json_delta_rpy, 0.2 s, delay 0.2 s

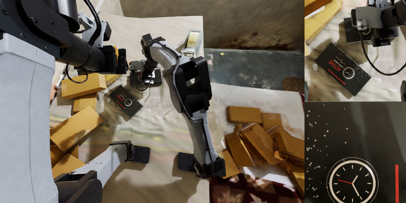R 416 158 27, -4 43 -90, 98 20 5, 98. L 278 207 285, 46 1 -89, 8 -100 3, 98. Camera 64 19 565, 35 12 -93, 13 -99 -8

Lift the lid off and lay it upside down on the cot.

{"right": {"position": {"x": 0.3, "y": 0.3, "z": 10.7}, "rotation": {"roll": 0.6, "pitch": -1.0, "yaw": 0.0}, "grip": 1.00}, "left": {"position": {"x": -0.7, "y": 7.1, "z": -26.7}, "rotation": {"roll": 0.1, "pitch": 0.4, "yaw": 7.1}}}
